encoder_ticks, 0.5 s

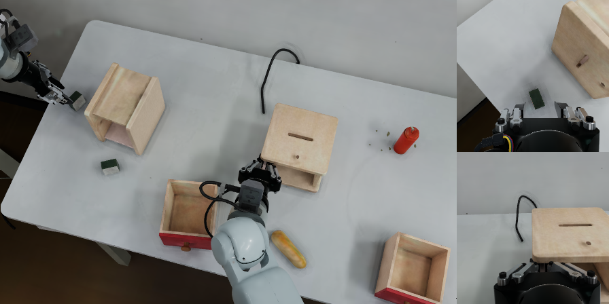R joints -55 87 -8 86 25 -21 44, 569 -21 75, 87 -4 -49, -4 -100 0, 9. L joints 8 -45 14 -37 2 25 69, 605 489 73, 24 -24 -94, -68 -73 1, 50. Camera 109 -39 1094, 39 10 -91, 24 -97 0
1425,3037,1961,3028,2330,1809,2547,9,2141,1541,2211,1626,2070,2329,2827,50

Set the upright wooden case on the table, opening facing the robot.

1424,3037,1960,3025,2335,1805,2542,0,2139,1545,2217,1627,2065,2333,2820,50
